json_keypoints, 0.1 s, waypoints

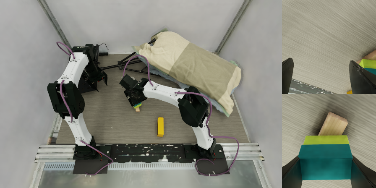R 283 60 62, 34 19 -92, 49 -87 0, 50. L 348 266 145, -1 0 -100, 63 -77 0, 62. Camera -111 12 854, 49 2 -87, -1 -100 -3
{"right": {"points": [242.2, 37.1, 172.5, 265.5, 90.2, 61.8, 299.7, 29.5, 61.8]}, "left": {"points": [348.4, 266.9, 264.6, 373.8, 234.7, 144.6, 321.8, 298.0, 144.6]}}

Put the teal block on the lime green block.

{"right": {"points": [242.0, 36.8, 171.9, 265.9, 86.7, 60.9, 297.5, 31.8, 61.0]}, "left": {"points": [348.0, 267.4, 264.7, 374.6, 235.2, 144.9, 322.1, 298.6, 144.5]}}
